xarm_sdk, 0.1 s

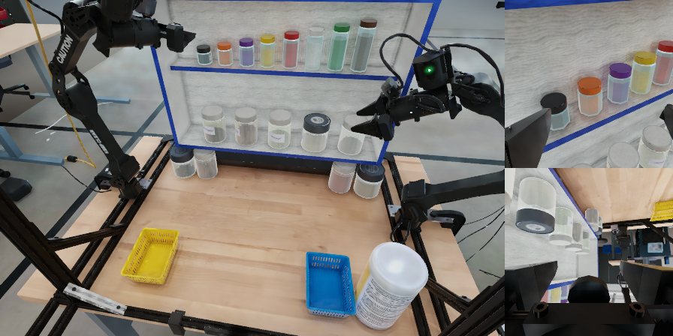R 58 -252 349, 23 83 -50, -96 27 0, 80. L 117 218 536, 84 -49 -21, -50 -86 0, 79. Camera -604 -89 740, 74 14 -66, 16 -99 -2
right.set_servo_cartesian([58.4, -252.1, 349.4, -180.0, 60.0, -105.7])
right.set_gripper_position(849)
left.set_servo_cartesian([117.4, 217.7, 535.8, -179.7, -77.9, -30.6])
left.set_gripper_position(838)

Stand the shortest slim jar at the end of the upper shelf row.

finish()
